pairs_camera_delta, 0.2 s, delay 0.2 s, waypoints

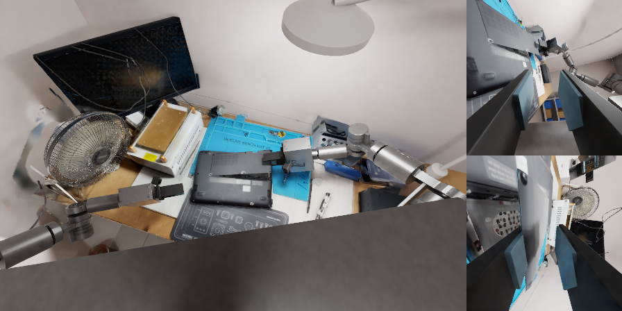R 124 15 789, -93 12 35, -37 -49 -79, 25. L -166 104 680, 97 -15 20, 16 -26 -95, 27. Base. Head -9 60. Camera 781, 0 -50 -87

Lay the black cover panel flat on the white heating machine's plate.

R: rotation rx=+0.0 ry=+0.3 rz=-0.1 grip=-17 | L: position x=-4 y=+1 z=-5 rotation rx=-5.1 ry=+2.6 rz=-1.3 grip=+1 | base forward=+0 left=+0 turn_left=+0.0 | head pan=+0.0 tilt=-0.3
